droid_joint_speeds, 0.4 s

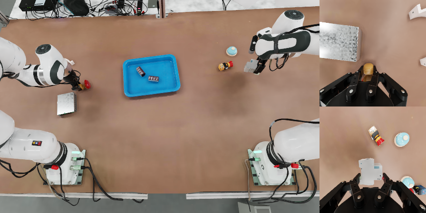R joints 5 2 -5 -143 0 145 -68, 467 -516 106, 0 0 -100, 94 -34 0, 77. L joints -5 9 3 -153 -3 162 -107, 415 523 26, 0 -1 -100, 95 32 0, 37. Camera -144 -28 1029, 38 5 -92, 0 -100 -6

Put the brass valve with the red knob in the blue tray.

[0.00, 0.00, 0.00, 0.00, 0.00, 0.00, 0.00, 0.58, 0.00, -0.26, 0.02, -0.01, 0.05, -0.24, -0.04, 1.00]
